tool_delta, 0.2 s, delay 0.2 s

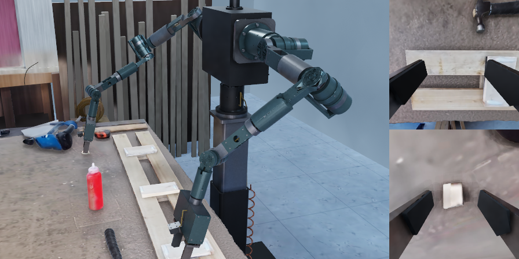R -547 848 2054, -25 97 -4, -20 -1 98, 62. L -40 748 1050, -27 96 -9, -29 1 96, 80. Base. Head 0 55. Camera 878, 0 34 94, 100 0 0

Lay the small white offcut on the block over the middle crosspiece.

R502499506500500498498 L500500500 B500500500 E500499
